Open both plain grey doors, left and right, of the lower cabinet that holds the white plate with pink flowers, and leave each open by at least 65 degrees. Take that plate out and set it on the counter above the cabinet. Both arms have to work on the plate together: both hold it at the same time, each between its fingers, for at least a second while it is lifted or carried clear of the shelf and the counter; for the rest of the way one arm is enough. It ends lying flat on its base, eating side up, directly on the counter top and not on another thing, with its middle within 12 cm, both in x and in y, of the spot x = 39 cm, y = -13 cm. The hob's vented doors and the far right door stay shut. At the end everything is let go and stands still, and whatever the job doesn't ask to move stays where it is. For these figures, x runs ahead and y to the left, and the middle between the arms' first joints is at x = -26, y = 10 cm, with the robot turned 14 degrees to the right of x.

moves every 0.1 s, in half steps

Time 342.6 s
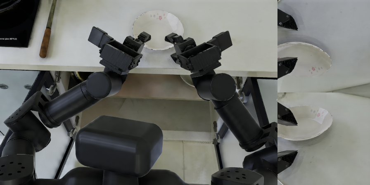C561 R533731425473567569536574443029e595724317 L509730425530567568542427554029e425722340

R518454460502500502523 L478454464502498498524e469478509
R520452458500500500520e537476486 L478452460500500498519e465472512
R516448462500500500537e537468492 L480452464500500502537
R513444469502500500529 L485452469500500502529
R506446477502500500528 L490452479500500500528
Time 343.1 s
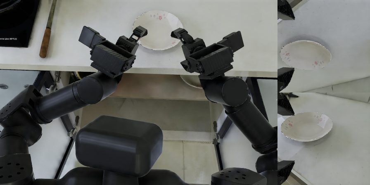C561 R537719416473567569536574443069e602720315 L505718416531567568542426553070e420717342

R507446487502500500517 L491450489500500500517e486458522
R504464496502500500509e517472508 L494470497500498500509e488464517
R502484500e516478502 L496490500
L498506500
L496504500
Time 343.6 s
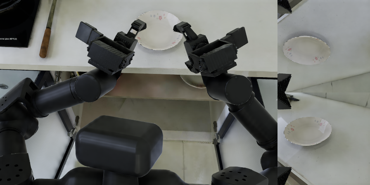C561 R537714415473567569536574443083e604716316 L504712415530566569541426553083e418712345

L496504500
L498506500
L498504500
L498504500
L498504500
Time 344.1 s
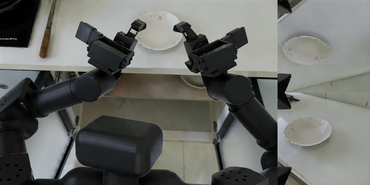C561 R537713415473567569536574443083e604716316 L504712415530566569541426553083e418712345

L498504500
L498504500
L498504502
hold
hold
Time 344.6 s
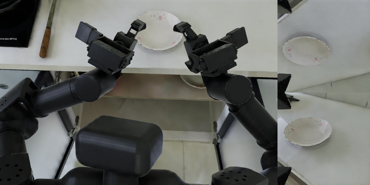C561 R537713415473567570536574443083e604716316 L504713415530566568541426553083e418712345

hold
hold
hold
hold
hold
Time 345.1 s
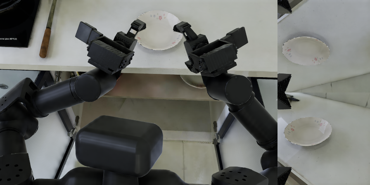C561 R537713415473567570536574443083e604716316 L504713415530566568541426554083e418712345

done
